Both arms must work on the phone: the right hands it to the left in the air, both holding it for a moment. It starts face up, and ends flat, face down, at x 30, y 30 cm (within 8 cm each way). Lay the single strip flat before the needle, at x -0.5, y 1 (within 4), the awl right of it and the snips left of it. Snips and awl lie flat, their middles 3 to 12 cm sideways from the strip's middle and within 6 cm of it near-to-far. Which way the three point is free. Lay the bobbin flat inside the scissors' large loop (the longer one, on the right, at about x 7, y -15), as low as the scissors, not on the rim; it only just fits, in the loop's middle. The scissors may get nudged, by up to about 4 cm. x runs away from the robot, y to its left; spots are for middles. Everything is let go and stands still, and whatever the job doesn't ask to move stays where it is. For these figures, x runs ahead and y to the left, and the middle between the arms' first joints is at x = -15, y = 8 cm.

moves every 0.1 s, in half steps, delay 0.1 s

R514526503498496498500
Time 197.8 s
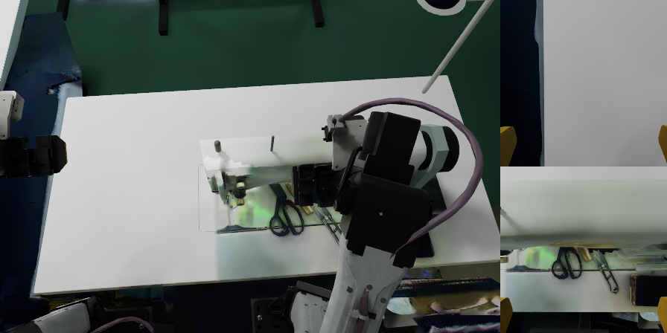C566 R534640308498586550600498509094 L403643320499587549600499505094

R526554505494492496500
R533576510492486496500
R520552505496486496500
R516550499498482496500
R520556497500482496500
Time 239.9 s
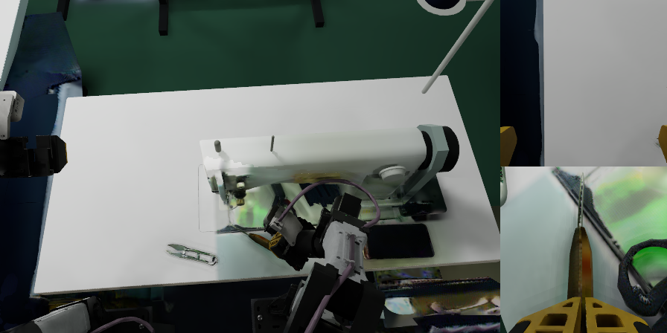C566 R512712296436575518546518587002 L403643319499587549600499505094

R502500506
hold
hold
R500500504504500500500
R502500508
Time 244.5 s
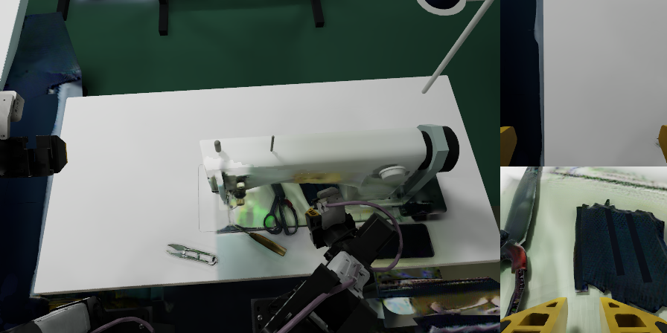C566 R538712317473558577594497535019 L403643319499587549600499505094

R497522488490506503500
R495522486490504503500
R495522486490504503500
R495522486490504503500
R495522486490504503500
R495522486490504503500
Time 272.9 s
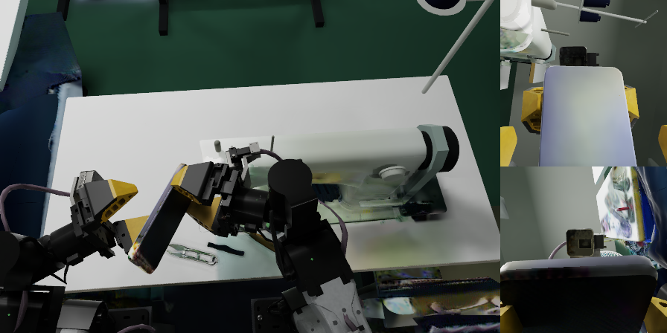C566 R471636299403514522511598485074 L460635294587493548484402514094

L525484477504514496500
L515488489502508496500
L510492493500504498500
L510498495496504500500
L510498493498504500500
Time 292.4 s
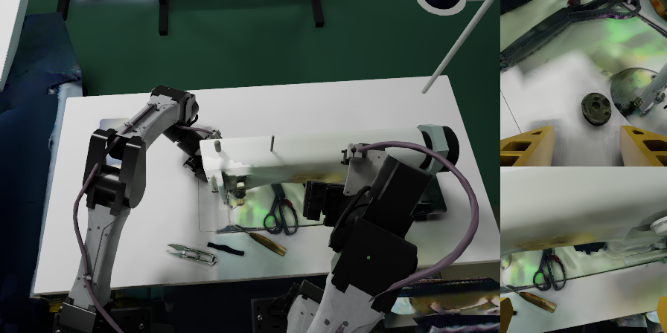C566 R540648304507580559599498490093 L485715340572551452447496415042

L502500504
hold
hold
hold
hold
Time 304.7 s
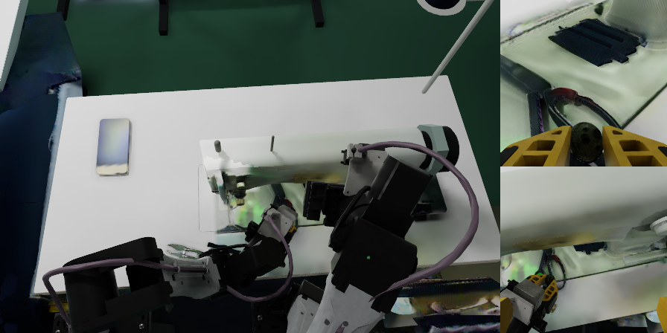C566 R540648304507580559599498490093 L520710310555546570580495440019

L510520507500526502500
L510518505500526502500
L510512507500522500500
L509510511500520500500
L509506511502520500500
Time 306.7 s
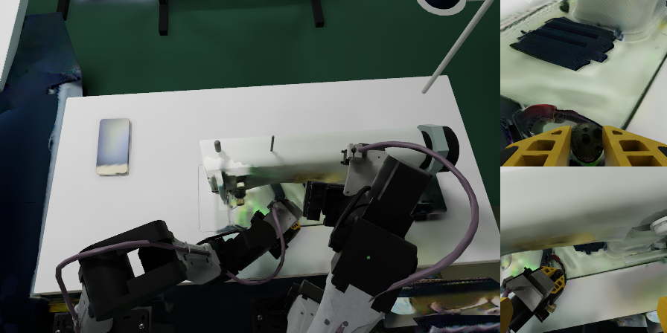C566 R540648304507580559599498490093 L525714312569546556565495424019

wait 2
L500502500
L502504498
L500508496
L500512496
L500518494
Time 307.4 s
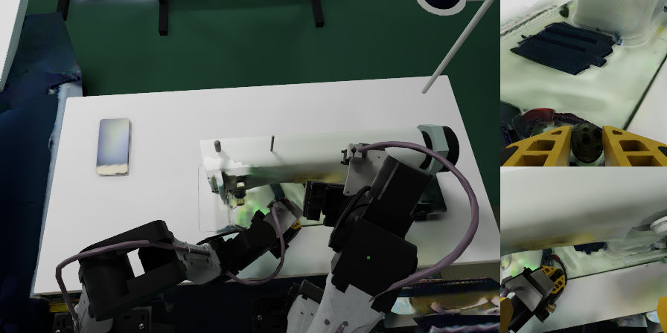C566 R540648304507580559599498490093 L525713312570544557565495424019

L500522494
L496520498496498504500
L494518502
L494518500
L496518500
L496518500
L496518500
L496516500
L494518500
L496516500
L494516500
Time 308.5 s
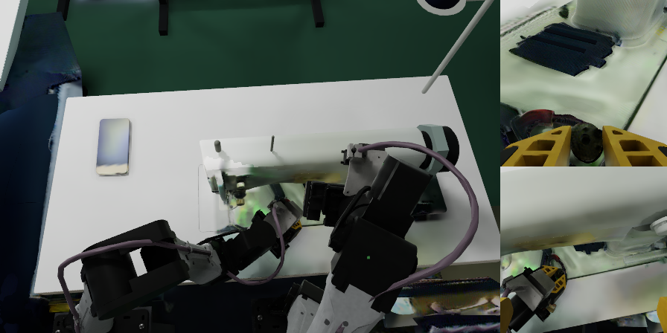C566 R540648304507580559599498490093 L526713312570544557565494424019

L494516498
L494516498
L494514498
L494514498
L492514498
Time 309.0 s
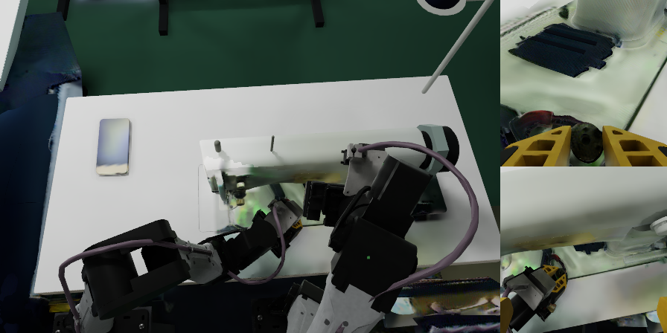C566 R540648304507580559599498490093 L526713312570543557565494425019

L488514495
L484514493
L480512491
L478510491
L476510491
L476508491
L480510491
L486514495
L486512495
L486512495
L486512495
L486512495
L486512495
L488512495
L488512495
L488512495
L486512495
L484510493
L482510493
L484508493
L486508495
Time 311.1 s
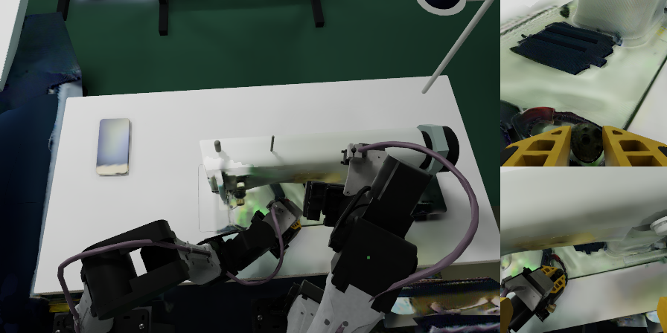C566 R540648304507580559599498490093 L525713312570544557565494425019

L490502497
L490504495
L490502495
L490504497
L490502497
L492502498
L492502498
L494502498
L496502498
L496502498500498500514
L496502498500498500512
L496504498500498502506
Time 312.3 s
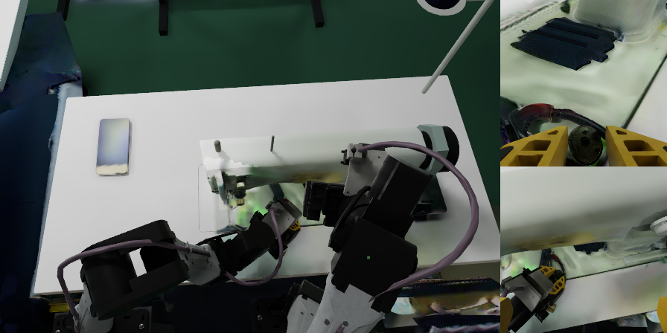C566 R540648304507580559599498490093 L525714312569544557565494425027

L494504498
L496502498
L496502498
L498492500502498498500
L500482500502498496500
L502474500504500494500
L504464502505500490500
L502456498504496492500
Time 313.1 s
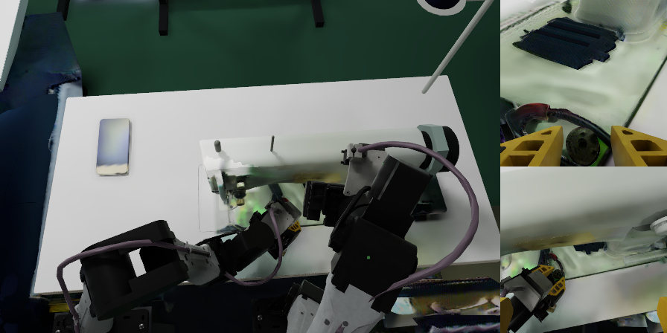C566 R540648304507580559599498490093 L524714312569544557566494425031

L500448494504490492500
L495442488504484494508
L493438486504480492508
L497436486505480490505
L504434494505484486500
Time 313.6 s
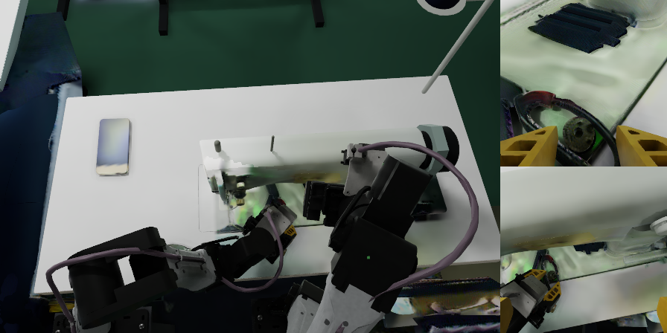C566 R540648304507580559599498490093 L519714310561550561572497430038

L508432496507486484506
L512428497507488484506
L512426495507488484500
L514424495507488484500
L516422495509488482500
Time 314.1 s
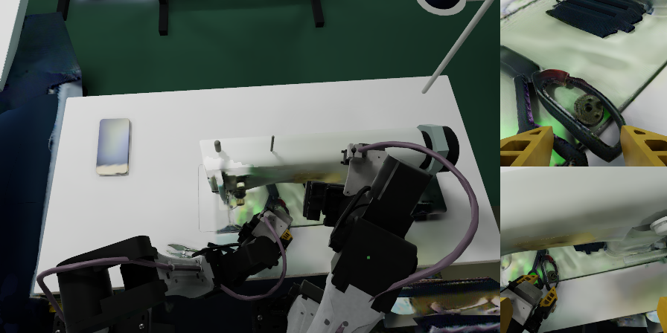C566 R540648304507580559599498490093 L515714307553554566578500437044

L520422497509490480500
L526422501509492478500
L530426504509496478500
L532428504509498478500
L534428504509500478500
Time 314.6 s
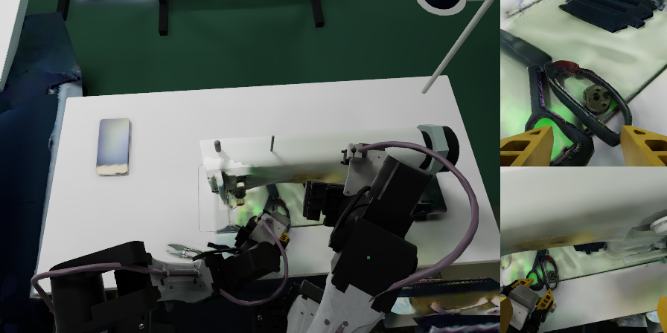C566 R540648304507580559599498490093 L513713306548555569581502442044

L536428504509502478500
L532438504507502480500
L528454506507500486500
L516474503504500492500
L508488502
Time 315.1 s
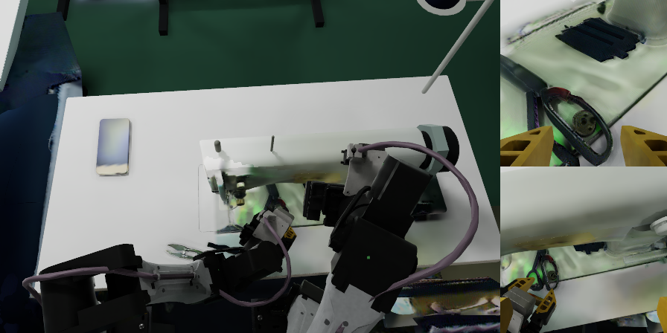C566 R540648304507580559599498490093 L517705307552548570581497442044

L502496500
hold
hold
L489496479496508504500
L476494459492516508500
L449496447489524513500
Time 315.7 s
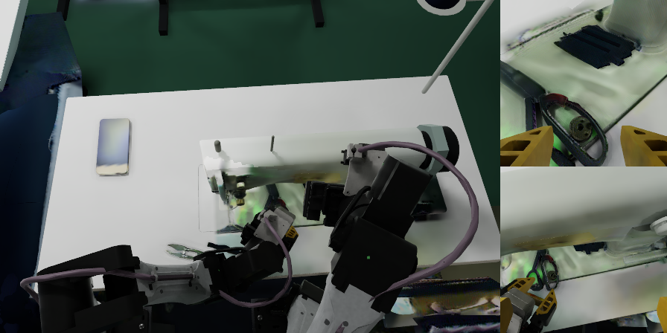C566 R540648304507580559599498490093 L517702306553547570581496441044

L425514446485530519500
L426530456487528521500
L424530462487528517500
L414530471489526517500
L404530470489528517500
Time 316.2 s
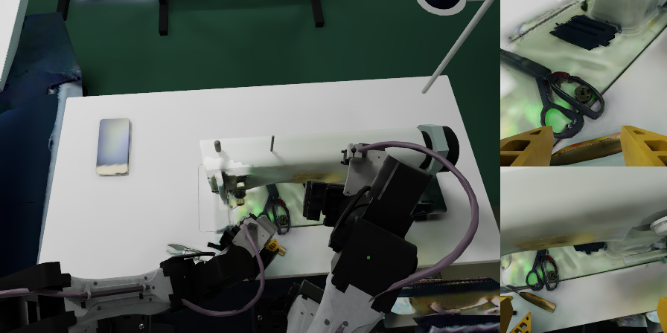C566 R540648304507580559599498490093 L506697298561552560572496431044

L408522471489520515500
L410520471489512515500
L409516475489504515500
L435522482491502512500
L436516492491492512514
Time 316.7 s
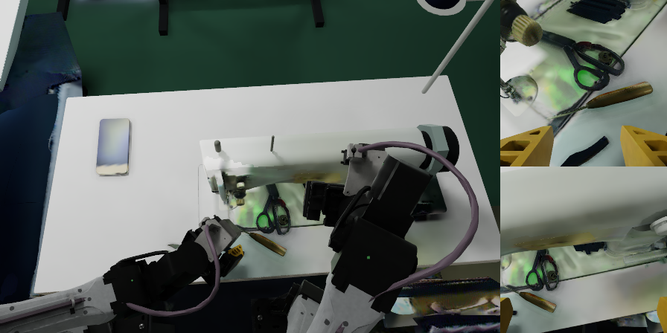C566 R540648304507580559599498490093 L488693295562557555568496427044

L426516500487482517514
L420504505487476517506
L423484518491474510518
L426468526496474504518
L424464528496476502508
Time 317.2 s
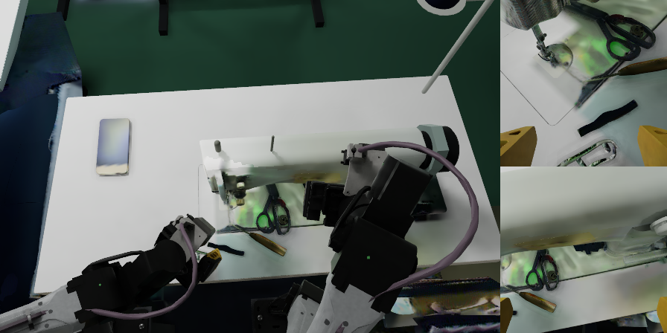C566 R540648304507580559599498490093 L473692294550565557576499435070

L449478519496484502500
L453480517494488504516
L445480517490490505516
L433474520490488505507
L459478512494496504500
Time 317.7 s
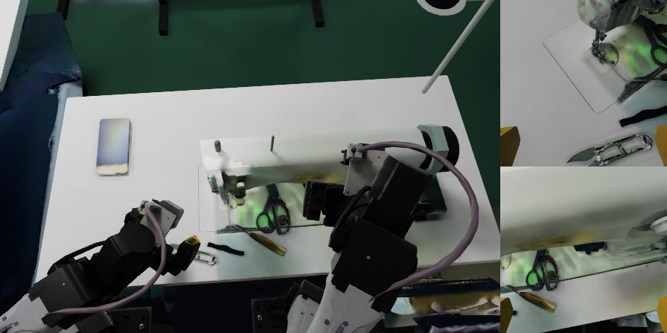C566 R540648304507580559599498490093 L459684300539566564586499449090

L463482510492502504505
L453482513488502503505
L443480517488500503500
L467482510492506502500
L476488501492510502500
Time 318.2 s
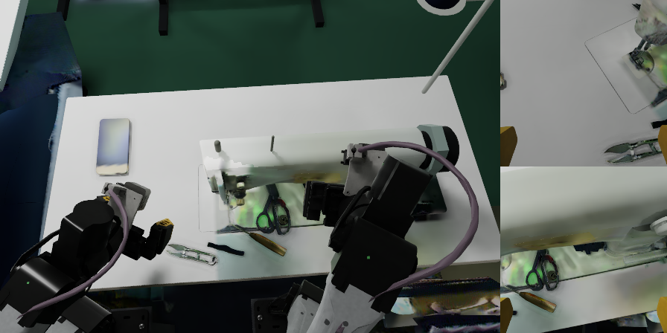C566 R540648304507580559599498490093 L446677305532567567591499458094

L476492495490508501500
L474492495490504501500
L480492497492506500500
L486494497492506500500
L490498495492506500500
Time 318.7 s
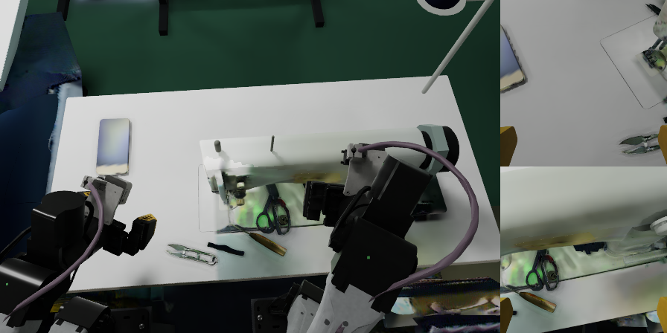C566 R540648304507580559599498490093 L439673305529569566592499461094

L494500496492506500500
L492504498492504500500
L492504498492504498500
L496506498492504498500
L506506496492508498500
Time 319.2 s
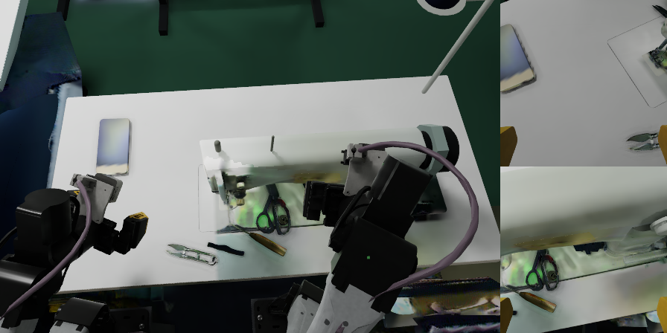C566 R540648304507580559599498490093 L435671305528569567592500462094

L512508495492510498500
L510510495492508498500
L508512494492506498500
L508512494490506497500
L508512496490506497500
L508510496492506498500
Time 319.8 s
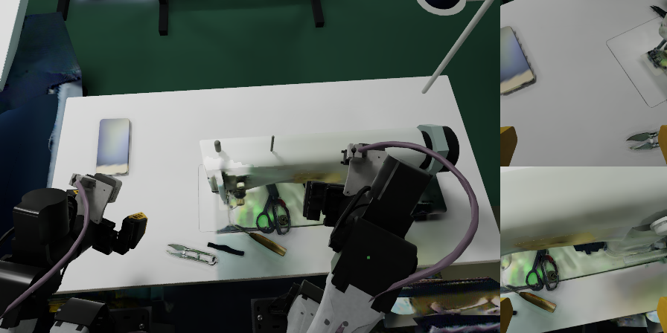C566 R540648304507580559599498490093 L436671305529569566592500460094

L506508498494504498500
L502506498
L500504500
hold
hold
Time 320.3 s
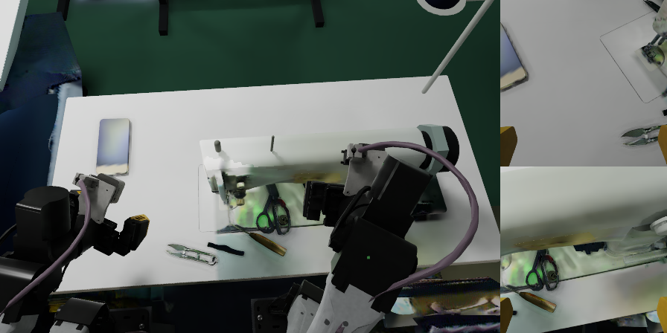C566 R540648304507580559599498490093 L437672305531571563591498458094

hold
hold
hold
hold
hold
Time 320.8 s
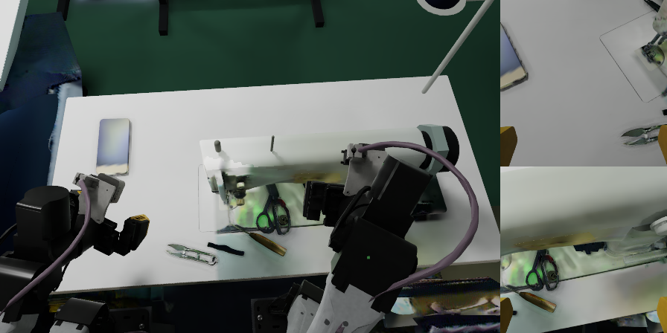C566 R540648304507580559599498490094 L437672305531571563591497458094

hold
hold
hold
hold
hold
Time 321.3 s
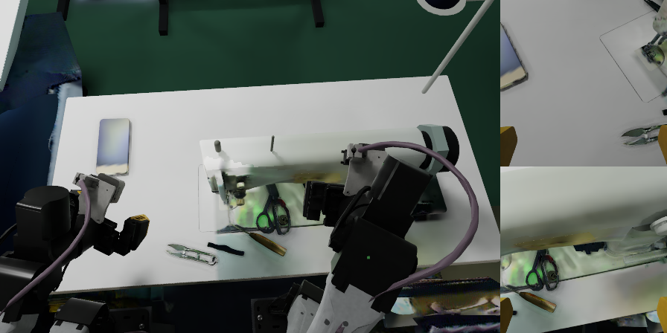C566 R540648304507580559599498490094 L437672305531571563591497458094

hold
hold
hold
hold
hold
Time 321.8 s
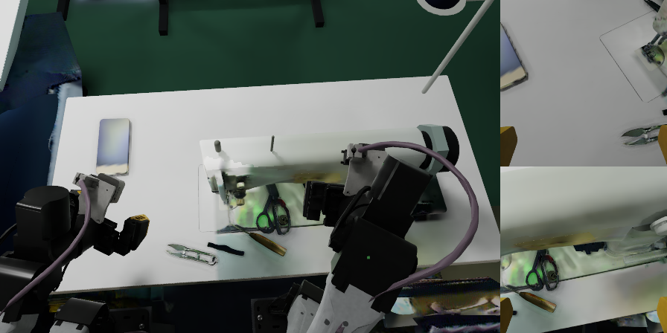C566 R540648304507580559599498490094 L437672305531571563591497458094

done
